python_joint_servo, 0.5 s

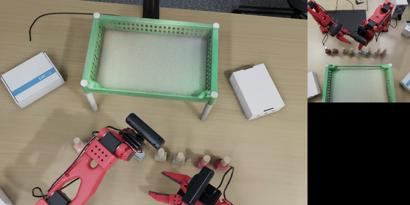R joints -55 -43 94 -24 96, 112 -21 55, 51 73 -44, 84 -55 6, 48. L joints 38 -4 -4 86 -13, 175 55 111, 17 -12 -98, -59 79 -20, 41. Camera 4 7 831, 36 1 -93, 6 -100 2
right.servo_j([-0.967, -0.752, 1.634, -0.427, 1.674])
right.gripper.move(0.048)
left.servo_j([0.656, -0.069, -0.067, 1.495, -0.223])
left.gripper.move(0.041)

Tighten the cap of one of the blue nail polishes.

right.servo_j([-1.028, 0.311, 1.428, -1.381, 1.660])
right.gripper.move(0.050)
left.servo_j([0.686, 0.117, -0.298, 1.603, 0.033])
